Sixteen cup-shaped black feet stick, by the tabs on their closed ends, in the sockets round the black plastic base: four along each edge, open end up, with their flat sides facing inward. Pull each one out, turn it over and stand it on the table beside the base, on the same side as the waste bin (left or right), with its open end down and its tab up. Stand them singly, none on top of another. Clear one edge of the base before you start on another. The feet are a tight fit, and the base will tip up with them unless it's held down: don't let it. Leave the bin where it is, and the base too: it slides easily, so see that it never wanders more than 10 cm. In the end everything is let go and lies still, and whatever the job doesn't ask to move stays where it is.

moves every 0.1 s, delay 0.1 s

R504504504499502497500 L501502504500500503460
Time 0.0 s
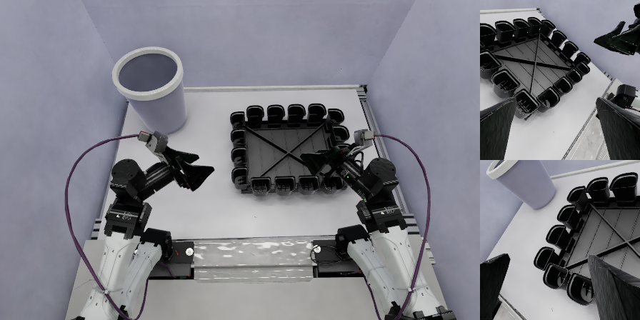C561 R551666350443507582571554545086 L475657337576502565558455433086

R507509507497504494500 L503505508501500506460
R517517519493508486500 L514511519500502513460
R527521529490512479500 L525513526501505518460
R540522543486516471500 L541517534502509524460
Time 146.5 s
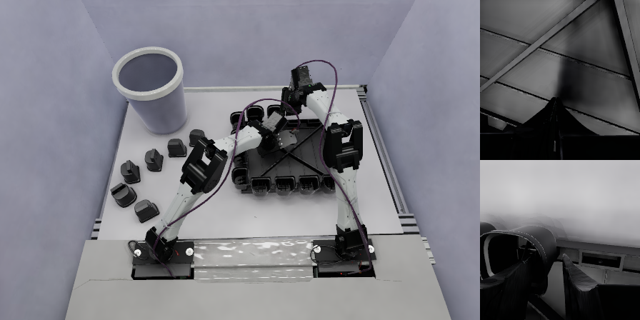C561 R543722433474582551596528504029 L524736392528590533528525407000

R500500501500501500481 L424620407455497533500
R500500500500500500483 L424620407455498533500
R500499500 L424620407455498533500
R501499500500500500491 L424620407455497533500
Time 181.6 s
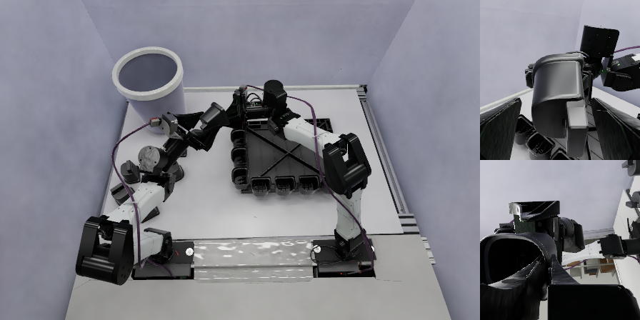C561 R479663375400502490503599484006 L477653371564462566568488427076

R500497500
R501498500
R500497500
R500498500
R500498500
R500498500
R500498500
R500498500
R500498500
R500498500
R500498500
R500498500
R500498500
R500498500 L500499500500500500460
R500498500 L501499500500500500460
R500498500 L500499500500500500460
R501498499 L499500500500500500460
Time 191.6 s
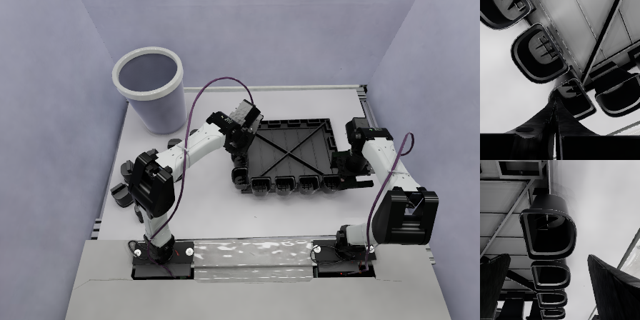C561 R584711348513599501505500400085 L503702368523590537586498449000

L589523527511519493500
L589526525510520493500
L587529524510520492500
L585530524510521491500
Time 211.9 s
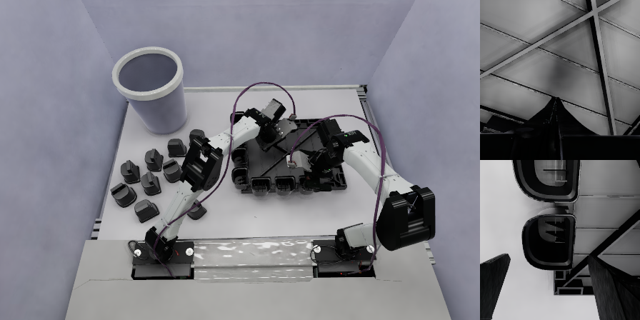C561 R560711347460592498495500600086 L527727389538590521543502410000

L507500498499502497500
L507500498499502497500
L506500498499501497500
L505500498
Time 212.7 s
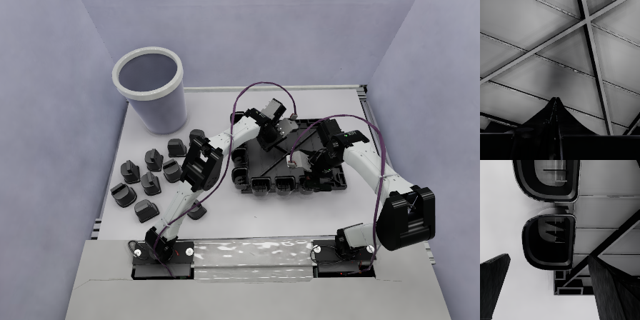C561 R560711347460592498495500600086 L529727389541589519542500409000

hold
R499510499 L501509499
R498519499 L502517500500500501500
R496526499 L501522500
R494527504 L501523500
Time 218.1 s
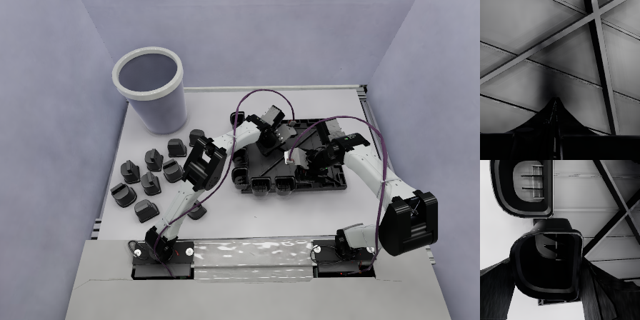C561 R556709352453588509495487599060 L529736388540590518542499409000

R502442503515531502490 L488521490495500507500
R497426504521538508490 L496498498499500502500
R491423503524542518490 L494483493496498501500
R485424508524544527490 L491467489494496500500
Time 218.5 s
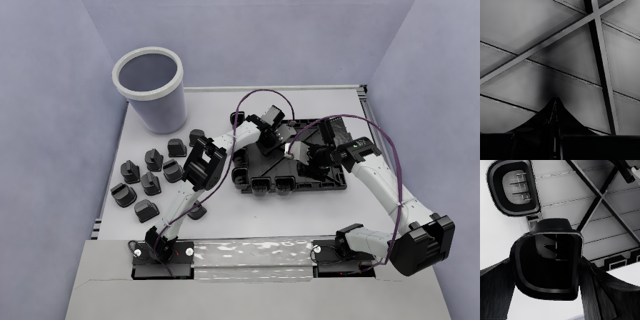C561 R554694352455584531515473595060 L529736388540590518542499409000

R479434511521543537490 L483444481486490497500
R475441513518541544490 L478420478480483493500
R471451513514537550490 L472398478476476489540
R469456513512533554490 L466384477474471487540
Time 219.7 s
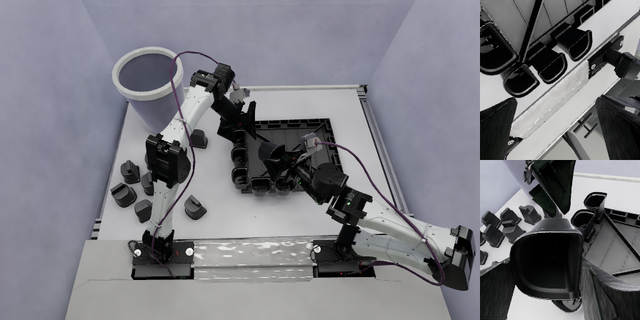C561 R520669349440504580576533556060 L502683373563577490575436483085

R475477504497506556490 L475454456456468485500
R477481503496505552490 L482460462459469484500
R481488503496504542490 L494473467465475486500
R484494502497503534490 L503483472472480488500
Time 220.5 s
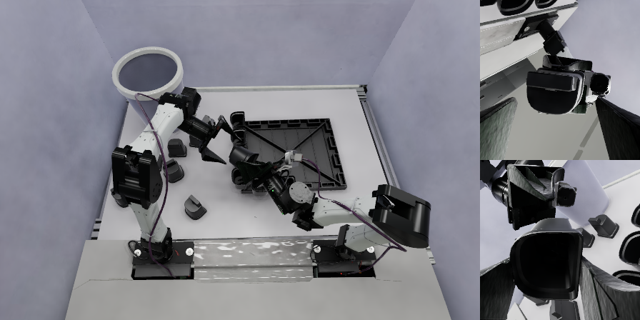C561 R501676349445483582549572548060 L493677356581556481555440558085

R507490502500503508490 L512487490500499496500
R507493502499503507490 L515490489500500496500
R507494502499503506490 L517491488500500496500
R507494503499503506490 L517492488501500497500
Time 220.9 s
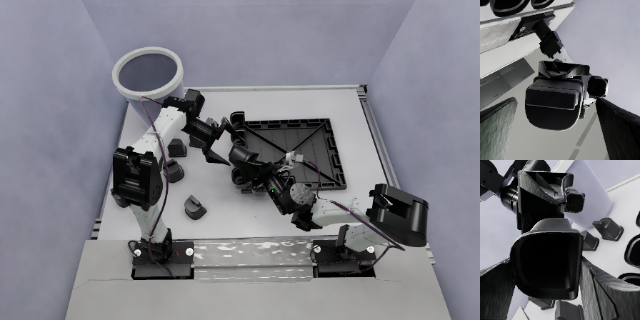C561 R501674349447480582547574548060 L496678356582554482553440560085

R506495502500502505490 L515491490501500497500
R504497501500501503490 L512490491501499497500
R503500500 L507488493502499497500
R502503500 L503487493
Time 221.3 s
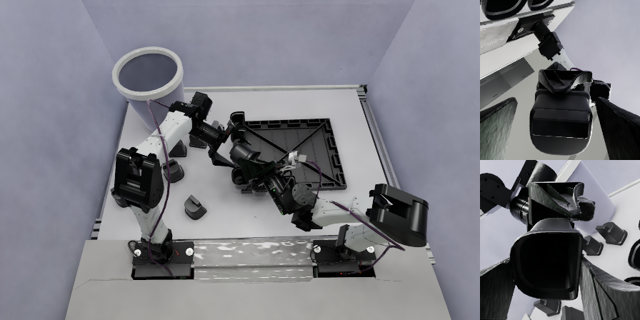C561 R502672349450477583543577547060 L501681354582554481553440560085

R501503501 L501485493
L501485493
L500485492
L500486491
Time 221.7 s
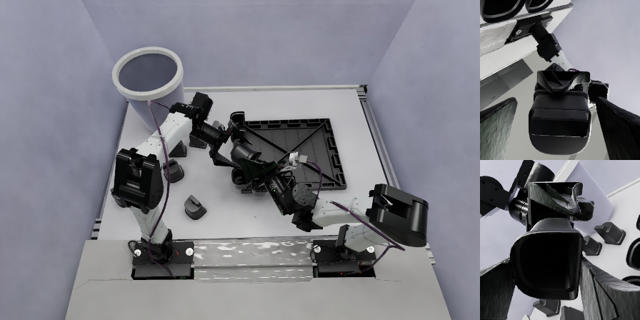C561 R503673349451477584544577546060 L502681355583553483552439560085

L500487492
L500491493
L500497496
L500501498497501500500
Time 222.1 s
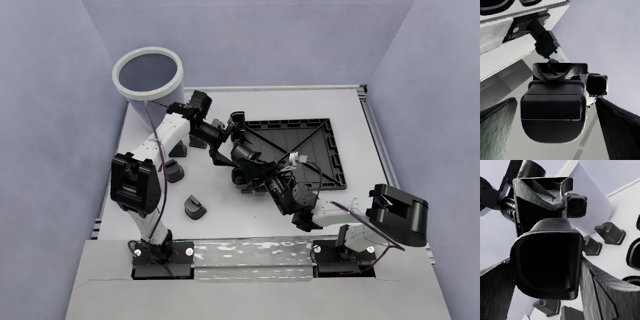C561 R503673349451477584544577546060 L502677353584552484551436558085

L500502499497500500500
L500502500
L500503501
L500503501
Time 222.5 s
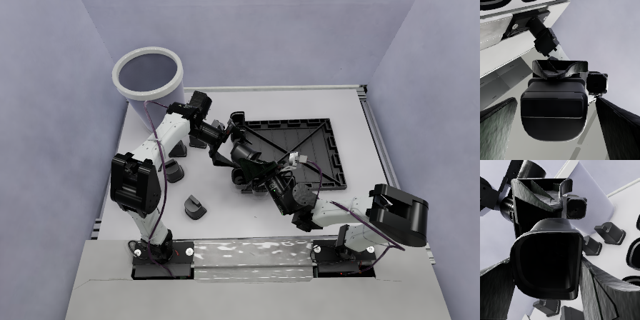C561 R503673349451477584544577546060 L502677352584552483551437559085

L500503501
L500503501
L500503501
L500503501
L500503501
L500502501
L500502501
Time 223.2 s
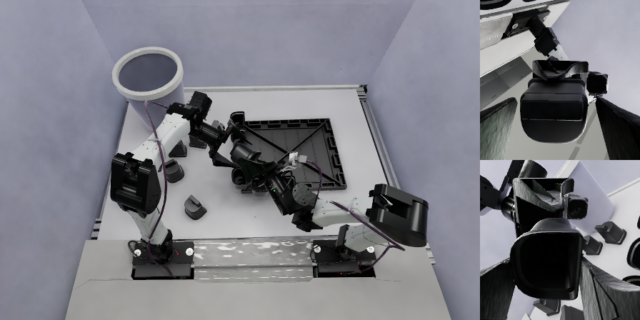C561 R503673349450477584543577547060 L502677352584552483551438559085

hold
hold
hold
hold
L501501501501500500460
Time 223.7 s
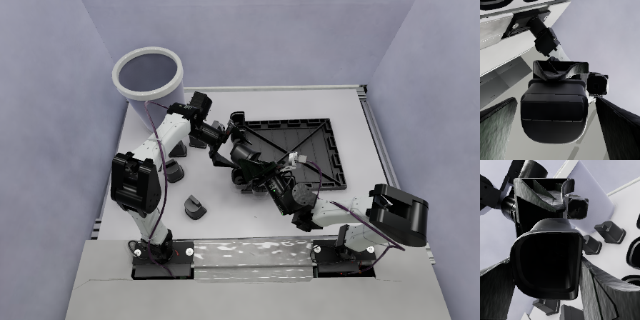C561 R503673349450478584544577547060 L502677352584552482551438560085

L501501501501500500460
L501501501501500500460
L500500501501500500460
L500500501501500500460
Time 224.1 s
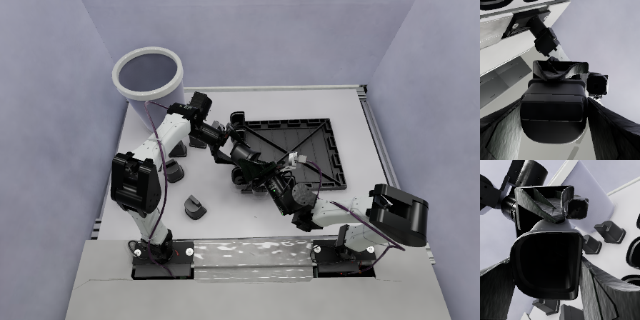C561 R503673349450478584544577547060 L502677352584552482551438560063

L500500501501500500460
R501499499500500501527
R501499499500500501527
R504500497500501500525 L497501501500501501490
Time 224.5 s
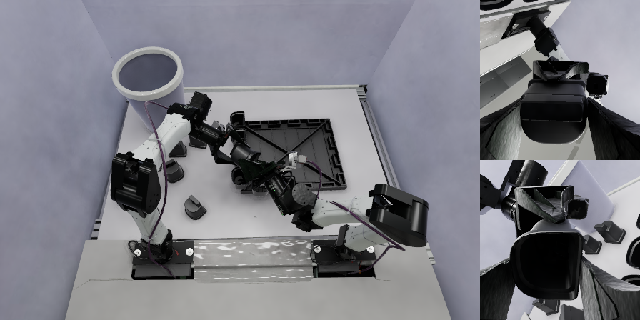C561 R503673349450478584544577547072 L502677352584552482551438560063

R507500497 L493502501500502501490
R514508491496502496500 L478503506500501508490
R521517485492501492500 L465501511501499514490
R526524484487501488500 L446490516508494526490
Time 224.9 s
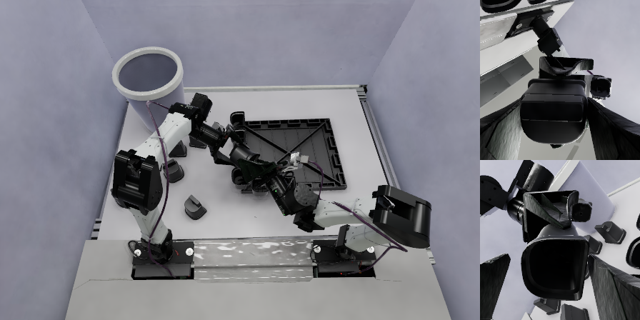C561 R504672348449478584544577546086 L500680353582553481553440560063

R528529488483500486500 L434483513514491536490
R529536496479501483500 L427483503519489544490
R529545501476500480500 L423485494522488548490
R531551506473499477460 L419493486524487550490
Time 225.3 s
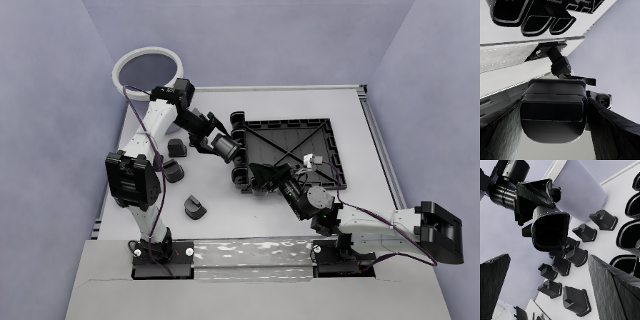C561 R513672343448490585546580538086 L485677360565576496562449560063

R532548509470497477460 L417500486525485551490
R537544511466496477460 L416515489525483550490
R542544512463495476460 L416530490523480549490
R550548516459496475460 L421541495523480547490
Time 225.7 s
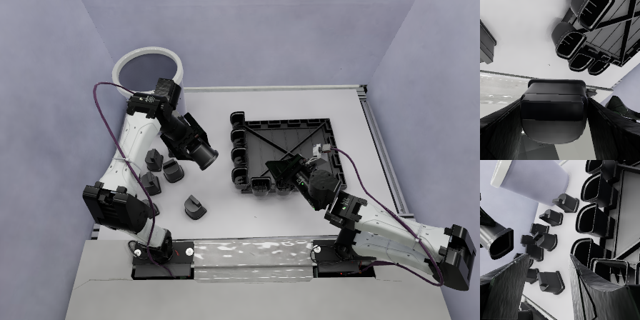C561 R523679348450515585558578521043 L467676355532593518573463557063

R554550517457497475474 L426543500525481544490
R556553518455497475500 L432545505527482541490
R557551518455496475500 L435546509528482539490
R557550519456496476500 L442549511528482536490
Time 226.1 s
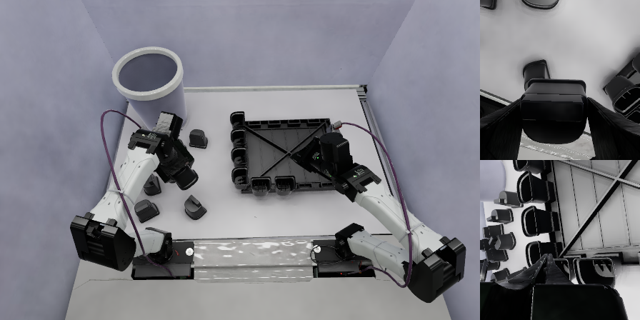C561 R544691362465560573576563484000 L447697346487593533576488564063

R559544519458496478500 L449551513528483533490
R557542521460496479500 L461547512523487527490
R557543521461497480500 L470541511519490521490
R548542518467497483500 L479522514516492515490
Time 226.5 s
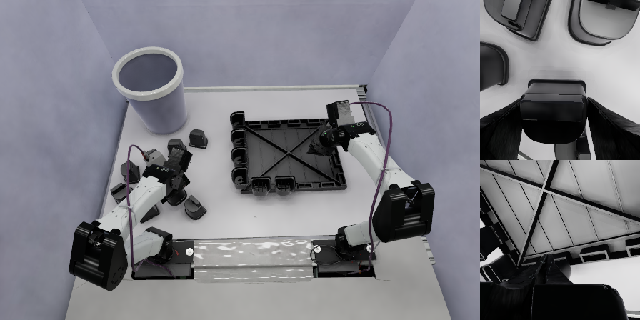C561 R562704375483589542585535460000 L435720341460582540572502569063

R540539515472498486500 L484511514513494511490
R529529504480498489500 L487498515511495509490
R520520500487498491500 L488493513509496508490
R513510494492498493500 L488491509507496508490
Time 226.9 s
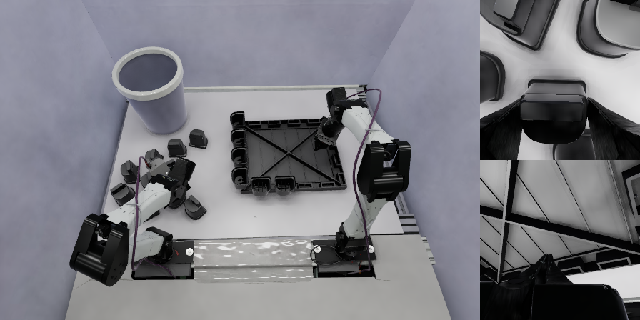C561 R571715383492598519587516454000 L433728342455577544571501571063

R510504494495498494500 L488492506506496508490
R509502496496498495500 L487492504505496508490
R509502496496498495500 L487492504505496508490
R508502496496499496500 L488493503504497507490
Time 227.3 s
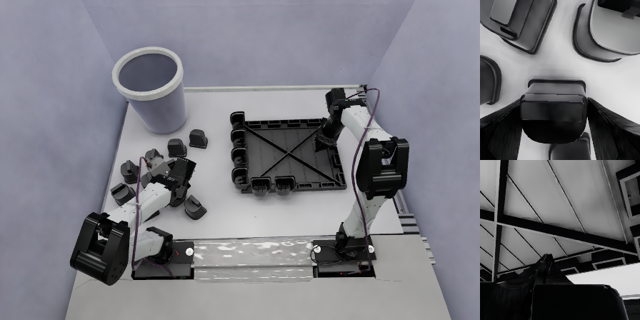C561 R572716382493598517588514455000 L433727343453576546570500571063

R508503496496499496500 L490494502503497506490
R507503496496499496500 L493495502502498505490
R506503496497499497500 L495496501502499503490
R504501498 L497497501
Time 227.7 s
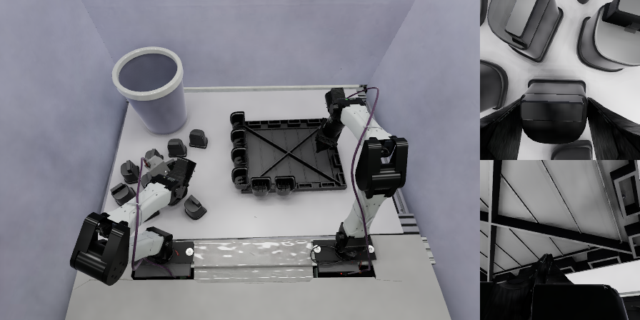C561 R573717382495599515589511455000 L431726344449572546568501573063

R502500499 L499499500
hold
hold
hold
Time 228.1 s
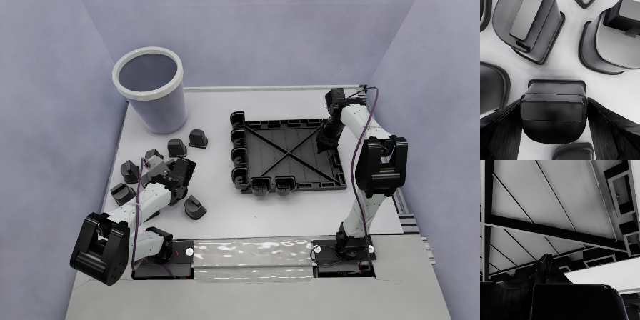C561 R575717381497599513589508456000 L430726344447571547568502573063

hold
hold
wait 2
L501504500
L501509500
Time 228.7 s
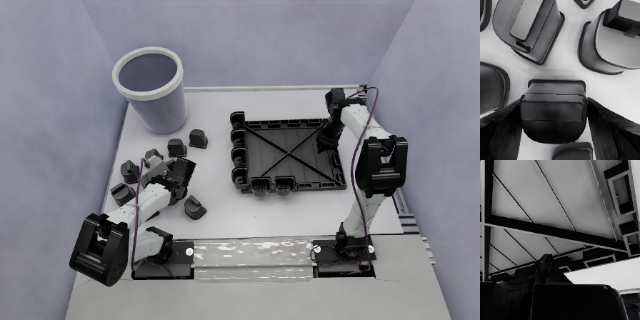C561 R575717381497599513589508456000 L430726344448571547568501573063

L501508500499500500519
L501505500499500500519
R499504504502501501500 L501500497497500500518
R499508507503501501500 L500498493496499501500
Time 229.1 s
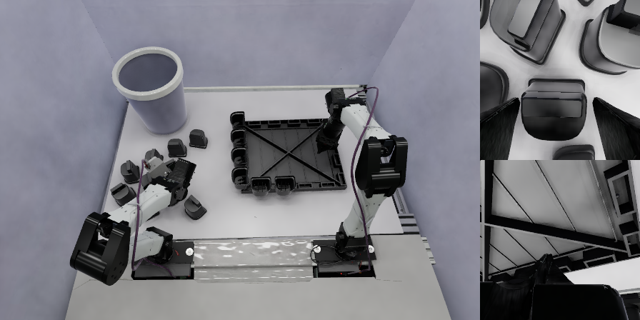C561 R575717381497599513589508456000 L430727344448571547568501573080

R499518506503501501500 L501486488495499502500
R499528504 L503473484494499502500
R499533498499500500500 L516454490497507501500
R499533496497500500500 L525441495500514500500
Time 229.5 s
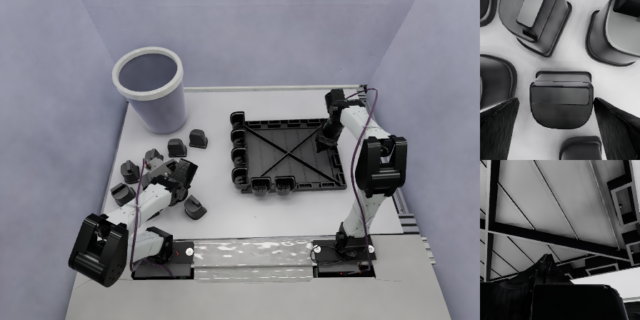C561 R575720383497599516589510456000 L431724341448572545569505572081

R499524497 L543446498501527499500
R498516497 L555455498500537499500
R498511496 L567469497498544501505
R498509495 L575477498498549501505
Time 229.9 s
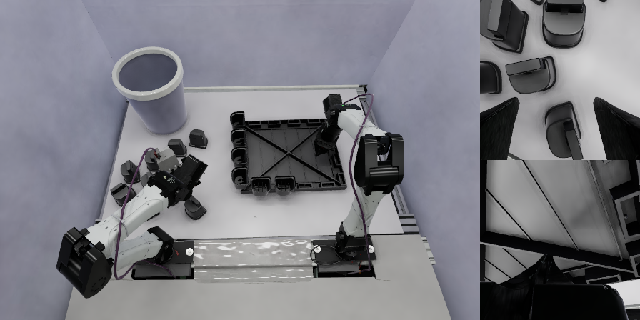C561 R575725383497599515589509456000 L445708343465570562587499550081

R498509494 L582481500498551500500
R498508494 L588482503499552498500
R498508494 L593483505500553497500
R498506495 L597482505501554495500
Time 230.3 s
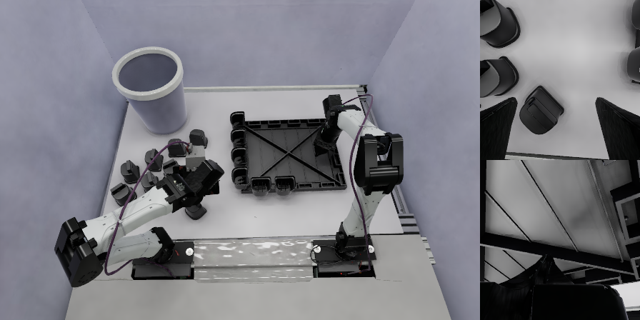C561 R575726383497599515589509456000 L466705342495571570600503504085

R498503497 L598483504502555495500
R499501500 L600483503502556494500
L601484502502557493500
L601485500503558492500
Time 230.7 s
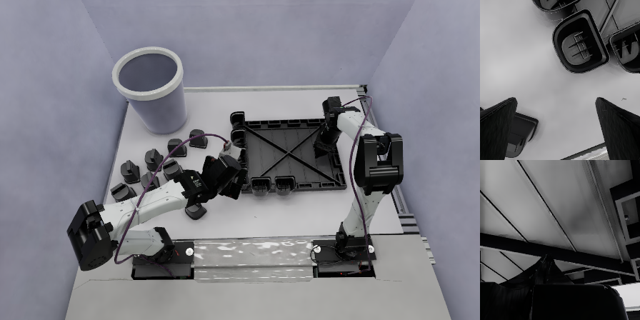C561 R575727382497599514589509456000 L489705343527573562590504457085

L600487498503558492500
L599488496503559492500
L597492496503558491500
L594495496502557490500
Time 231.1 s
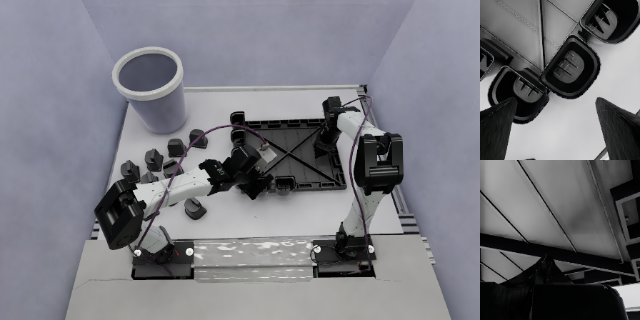C561 R575727382497599514589509456000 L513707346553574541559503419085

L581501496502550490500
L569504497501543491500
L549502496501531491500
L535498496500522492500
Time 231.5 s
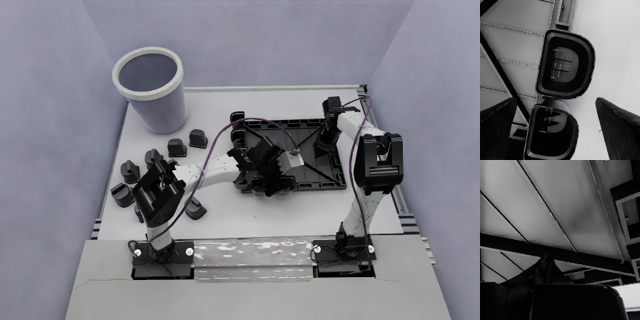C561 R575727382497599514589509456000 L534712347566574515521502402085

L523492494499515492500
L520488496499510492500
L518487497499508492500
L516488497498506493500
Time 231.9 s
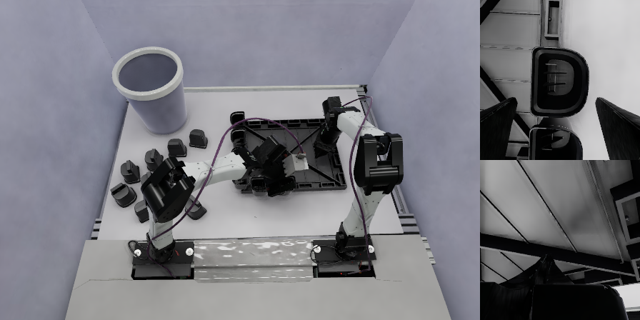C561 R575727382497599514589509456000 L537714347568573509511502401085

L516488497498506493500
L516488498498506493500
L514489498498505494500
L509493498498504495500
